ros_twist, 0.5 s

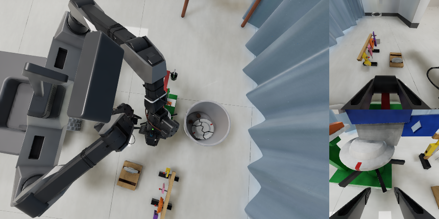R 218 -33 171, 58 3 -82, 3 -100 -1, 46. L 310 -120 284, -5 -63 -77, -100 7 0, 36. Camera 365 -89 1080, -2 16 -99, 99 15 0

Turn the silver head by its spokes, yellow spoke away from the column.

right_twist: {linear: {x: 0.037, y: 0.006, z: -0.046}, angular: {x: -0.03, y: 0.01, z: 0.00}}
right_gripper: {position: 0.030}
left_twist: {linear: {x: 0.000, y: 0.000, z: 0.000}, angular: {x: 0.00, y: 0.00, z: 0.00}}
left_gripper: {position: 0.000}
